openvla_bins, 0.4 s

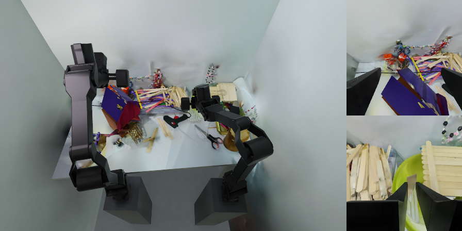R 125 -80 969, -8 -30 95, 100 -7 6, 9. L -249 -148 729, 2 -25 97, 100 2 -2, 86. Camera 863, 2 -56 -83

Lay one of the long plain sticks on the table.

128 128 128 128 128 128 72 128 128 128 128 128 128 255
